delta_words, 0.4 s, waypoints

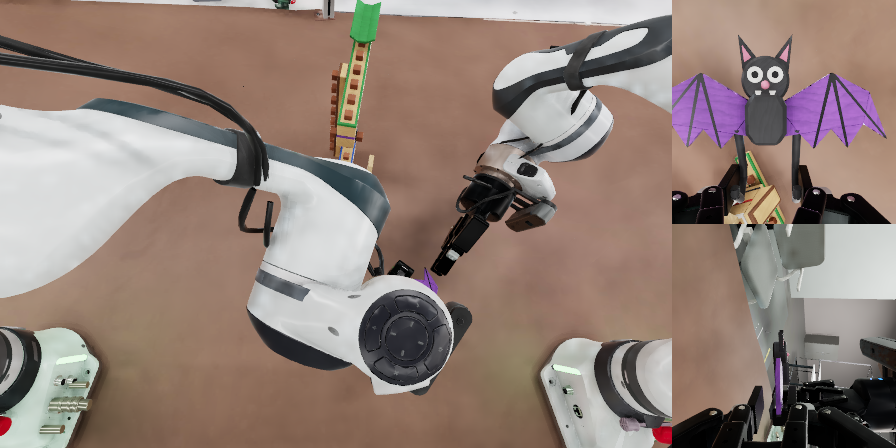R 198 593 161, -56 23 -79, -8 -97 -23, 25. L 88 614 108, 8 97 24, -57 24 -78, 53. Camera 790, 3 93 37, 100 -3 0

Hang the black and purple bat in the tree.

R left 28 down 11 near 39 tipaway 0 open 1 L down 1 tipaway 0 close 40
